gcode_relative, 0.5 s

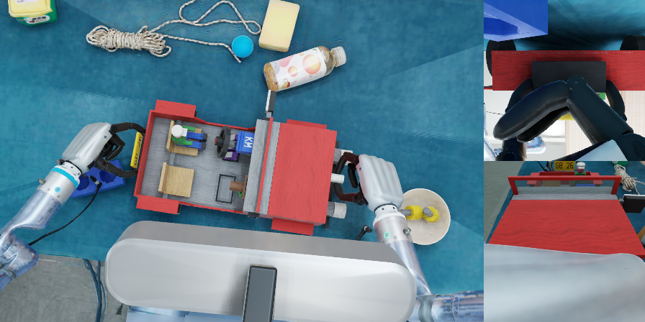R 378 -164 121, 3 86 -50, 100 -3 0, 15, tips -29 100 106, -50 113 131, -53 87 95, -55 85 65, -70 83 53. L 388 246 75, -5 -94 -34, 100 -5 0, 80, tips 28 86 132, 44 150 141, 38 76 82, 48 74 63, 62 70 51. Camera 222 6 1112, 17 2 -99, 12 -99 0

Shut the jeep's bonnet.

T1 G91 G1 X1.0 Y-1.1 Z1.2 A-0.1 B-0.1 C-0.1 S0.0
T2 G91 G1 X-0.1 Y0.4 Z0.1 A0.0 B0.0 C0.0 S85.2
